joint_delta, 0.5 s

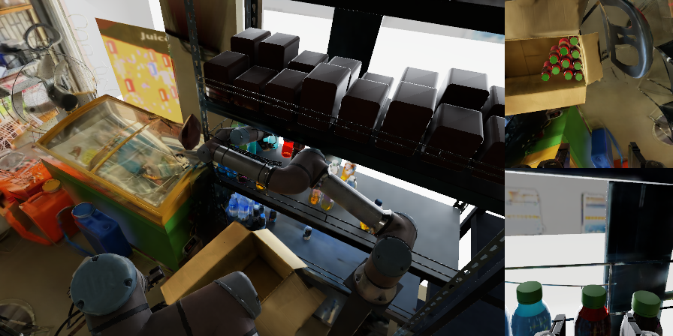R joints -75 -161 -20 -292 -18 115, 747 -506 260, 12 -95 -30, -99 -13 0, 58. L joints 79 -131 112 -95 -88 -8, 313 387 418, 41 -5 -91, 5 100 -3, 57. Camera -67 361 1055, 56 -48 -67, -65 -76 0

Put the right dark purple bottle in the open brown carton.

R463476560525453442499 L500500500500500500501
